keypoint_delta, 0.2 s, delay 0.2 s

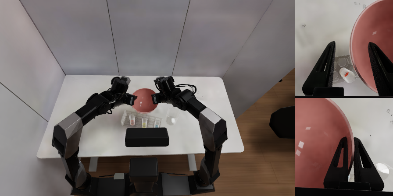R 63 744 484, -40 74 54, 89 18 42, 7. L -66 727 473, 41 67 61, 90 -17 -41, 48. Camera 965, 2 84 53, 100 -3 0

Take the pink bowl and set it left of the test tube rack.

R500500500507502503493499497 L507515510457510519543493479
